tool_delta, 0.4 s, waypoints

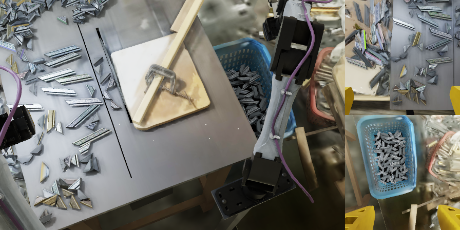R 350 1182 788, 7 95 31, 97 -14 20, 59. L -351 805 305, -18 87 46, 92 -1 38, 93. Camera 1123, 0 92 39, 100 0 0

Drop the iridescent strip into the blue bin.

R497499501501499500501 L500500500500500500501
